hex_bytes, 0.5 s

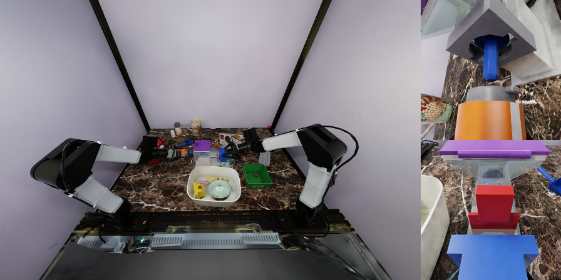R 82 527 492, -92 39 2, 2 -1 100, 42. L -186 534 502, 78 44 46, 0 72 -69, 48. Camera 643, 0 65 76, 100 0 0

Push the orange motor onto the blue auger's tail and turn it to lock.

800800800800800800AA58008008007F48027FF9AB
